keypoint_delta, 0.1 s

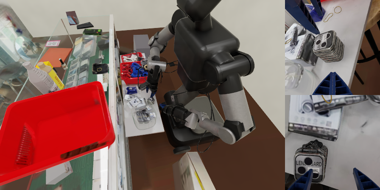R 57 860 635, -14 98 -11, -49 3 87, 55. L 146 874 535, -63 44 64, 77 45 45, 0. Camera 938, 0 81 59, 100 0 0

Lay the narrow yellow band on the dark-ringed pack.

R456515546504502501490498503 L500500500499500500499500500
